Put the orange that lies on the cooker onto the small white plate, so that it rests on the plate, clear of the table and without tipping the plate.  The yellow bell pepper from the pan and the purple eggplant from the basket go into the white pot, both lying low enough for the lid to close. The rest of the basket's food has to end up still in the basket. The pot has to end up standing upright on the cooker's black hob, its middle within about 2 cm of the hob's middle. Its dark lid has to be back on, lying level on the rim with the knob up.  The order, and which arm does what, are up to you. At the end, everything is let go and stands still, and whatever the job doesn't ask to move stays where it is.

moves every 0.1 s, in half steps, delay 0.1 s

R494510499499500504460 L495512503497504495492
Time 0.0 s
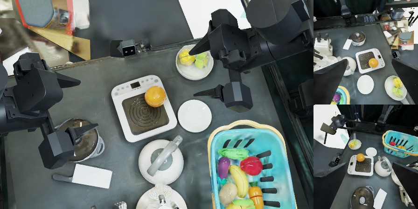C572 R471615286570564533543499410086 L520621304425566495493500600087

R490524498496500509460 L491522504495506488492
R488530497496500509473 L488526505495508486500
R488526499496498509495 L488524505495508488500
R488526499496498509510 L489520503494508490500
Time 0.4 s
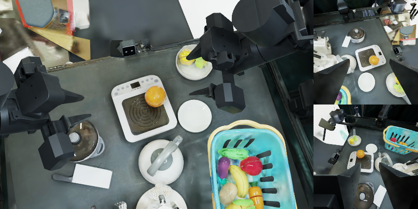C572 R469619286567568531543499410041 L518625305430572496497503600078

R486526499496498509500 L491520504497506489500
R486530499495500511500 L491518504496506491500
R486528497495500511500 L490518506496506491500
R486530497495500511500 L490518506496506491500
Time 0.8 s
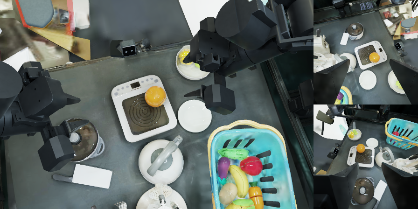C572 R466624285562573529544499410044 L517630305436576497501506600078

R486530499496500509500 L491518504496506491500
R488524499496500507500 L491514504498506493500
R488524499498498510500 L491514504498506493500
R486526497496498509500 L491516502496506491500
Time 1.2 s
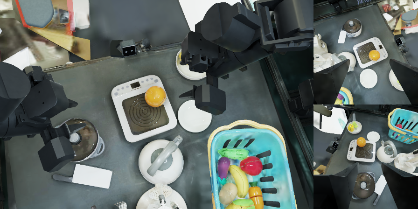C572 R464630285557577527544499410044 L515633306440580497506508600078

R486528497496500509500 L491520504497508489500
R486530499495500511500 L491520504496508491500
R486528497495500511500 L490520506496508491500
R486528497496498509500 L490516506496508491500
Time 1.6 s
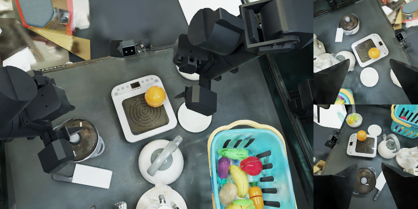C572 R461635284552582525545499411044 L514637307446584498511509599078

R488524499496498509500 L493514504498506493500
R488524499496500509500 L493514504498506493500
R486526499496500509500 L491516504498506491500
R486530497496500509500 L491518504498508491500
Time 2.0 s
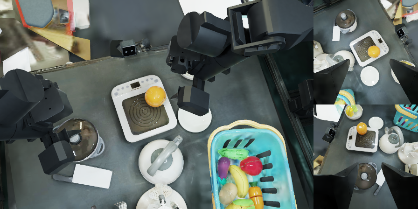C572 R459639284546586523545500411044 L512640308451587499516510598078

R486530497496498509500 L491518504496508491500
R486528499495498511500 L491520504496506491500
R486528499495498511500 L491518504498506491500
R488524499496500509500 L493516502498506491500
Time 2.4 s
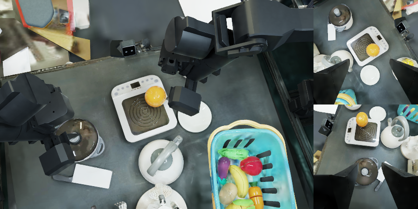C572 R456645283540589521546500411044 L511645309457590500522510597078

R488524497496500509500 L493516502498506491500
R486526497494498509500 L491518504498508491500
R484530498494498509500 L491518504498508491500
R486530499496498509500 L491518504498508491500
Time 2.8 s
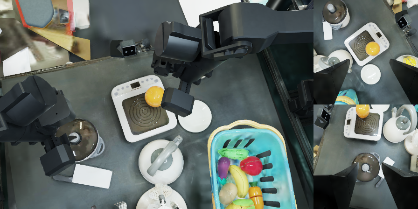C572 R454649283535592518546500411044 L510648309462593500525510596078

R486528497496500509500 L491518504498508491500
R486528497495500511500 L491518504498508491500
R488522497496500509500 L493516504498506493500
R488522499496498509500 L491516504498506491500
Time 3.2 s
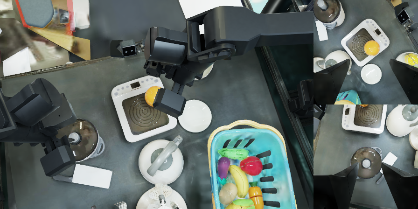C572 R451655282529595515547499412044 L508652310469595501532509594078

R488524497494498507500 L490520506499508489500
R488524499496498507500 L491520504499508489500
R488522497496500507500 L491518504498508491500
R488520497496500507500 L491516504498508493500
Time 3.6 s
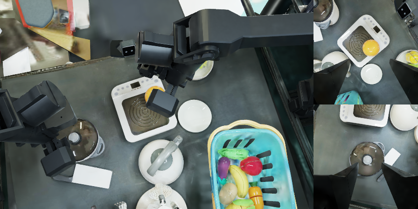C572 R448659282524596512548499412044 L507656310476597501537508593078

R490518499496500507500 L491514504498506493500
R492516498496500507500 L493514502500506494500
R494510499 L496506501
R498506500 L495506503499504496500
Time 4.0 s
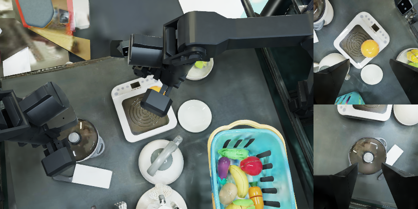C572 R447662281520598510548499413044 L505659311481598502541507591078

L493508502499504496500
L494510500499504496500
L496510501501504496500
L495508503499504496500
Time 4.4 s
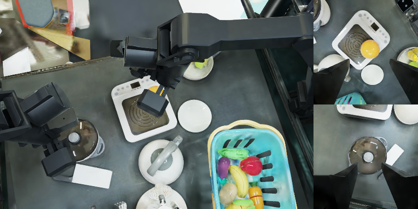C572 R447662281519598510548499412044 L505661312484599502544506590078

L495506503
L496508501499504498500
L496508501501504496500
L494508500501504496500
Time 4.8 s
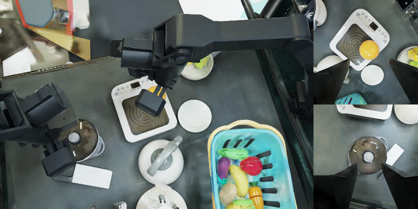C572 R447663281519598510548499412044 L504662312487599502546505589078

L495506503501504496500
L495508503499504496500
L496508501
L496506501499502498500
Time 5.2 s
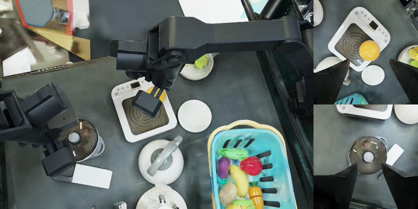C572 R446663281519598510548499412044 L503664312490599502548503588078

L496506501499504496500
L496504501
hold
hold
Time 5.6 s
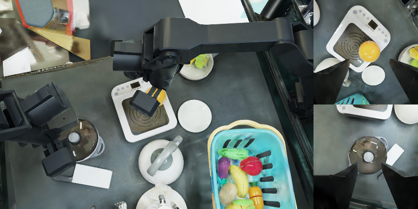C572 R446663281519598510548499412044 L503665312492600502550502587078

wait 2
R502510500 L498510501
R505524503 L498520501
R507528506 L498526501
R505520503 L498518500
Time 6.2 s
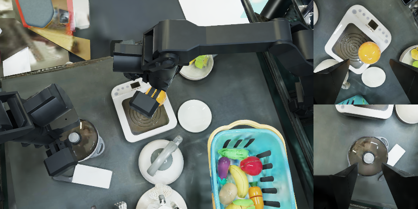C572 R447665282519598510548499412044 L503668313492600502550502587078

R503518503500498498500 L498518500
R503520503 L498520501
R505520503 L498520501
R503518503 L498518500
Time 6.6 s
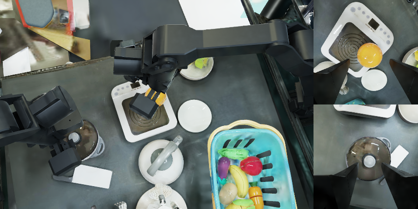C572 R448669282520597510548499412044 L502671313492600502550502586078

R501518502 L498518500
R501514502 L498514500
R502510500 L498512500
R501508502 L498512500501500502500
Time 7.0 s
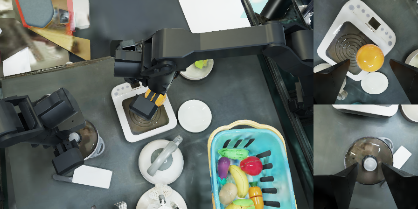C572 R448672283520597510548499413044 L502674313492600502550502586078

R502506500 L498512500
R502506500 L498512500
R500506500 L498506500
R500506500 L500510500
